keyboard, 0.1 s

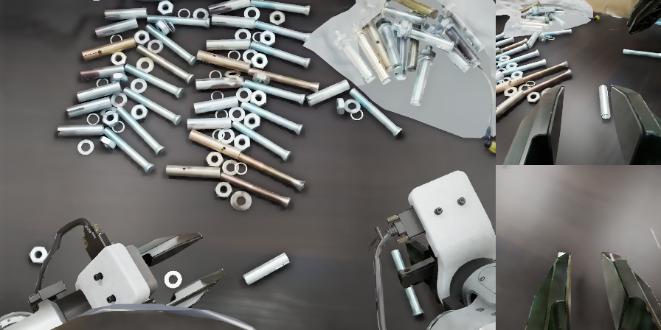R 167 713 155, -18 84 52, 93 -3 37, 21. L -40 682 134, 84 24 49, 51 0 -86, 33. Camera 759, 0 95 31, 100 0 0

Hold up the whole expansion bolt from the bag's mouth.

R> f1 w13 e2 L> a9 r7 w1 i1 l2
